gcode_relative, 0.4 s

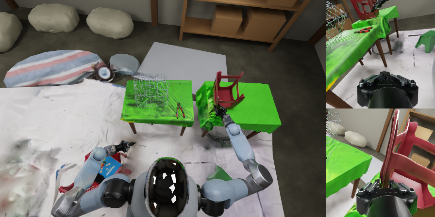R 701 -388 576, 90 25 -36, 38 -87 33, 25. L 349 247 475, 46 -72 -52, -89 -37 -28, 0. Camera -4 18 1773, 47 2 -88, 7 -100 1

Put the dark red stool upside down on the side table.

T1 G91 G1 X5.7 Y1.4 Z10.5 A0.2 B-1.8 C0.1 S0.0
